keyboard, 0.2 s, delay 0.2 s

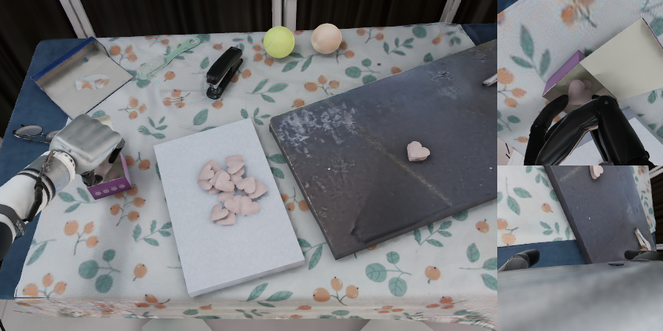R 445 599 285, -42 74 52, 12 -53 84, 97, tips -17 71 142, -22 155 140, -27 82 85, -45 82 84, -55 84 62. L -313 700 416, 18 98 -8, 45 0 90, 31, tips 28 93 116, 48 121 133, 39 81 78, 58 80 75, 65 81 53. Camera 740, -6 86 51, 100 7 0

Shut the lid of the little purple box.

R> x1 L> z17
